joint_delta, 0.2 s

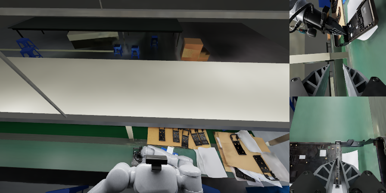R joints -67 -73 13 -95 0 52 26, 216 149 72, 6 47 -88, 100 -1 6, 5. L joints 158 -40 -74 -89 63 5 66, 98 276 137, 89 -40 -21, -19 9 -98, 24. Camera -58 56 1340, 65 2 -76, 4 -100 0

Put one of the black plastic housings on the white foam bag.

R496494498507500498498495 L500500500500500500500501
